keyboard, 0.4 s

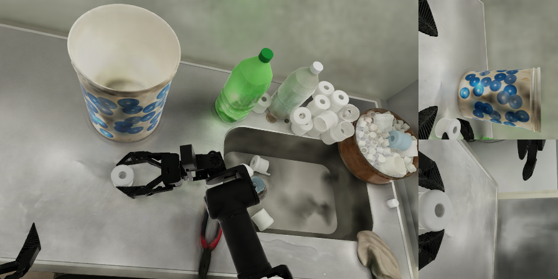R -41 788 228, -96 25 -10, -11 0 99, 56. L -226 691 116, 19 28 94, 98 1 -21, 95. Camera 984, 23 89 40, 97 -25 0

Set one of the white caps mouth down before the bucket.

R> a7 f18 s1 x13
